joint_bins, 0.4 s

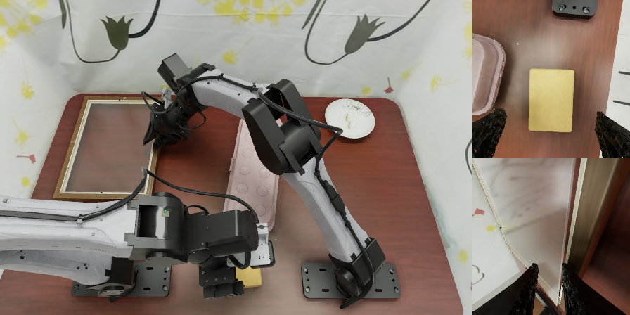R joints 42 143 117 -43 -44 45, 323 218 44, -28 69 -67, -2 -70 -71, 26. L joints -85 61 40 -45 0 -1, 19 1 97, 3 -40 -91, -100 -8 0, 87. Camera -119 3 732, 50 0 -86, 1 -100 1

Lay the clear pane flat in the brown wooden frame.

118 93 93 132 144 125 75 128 128 128 128 128 128 238
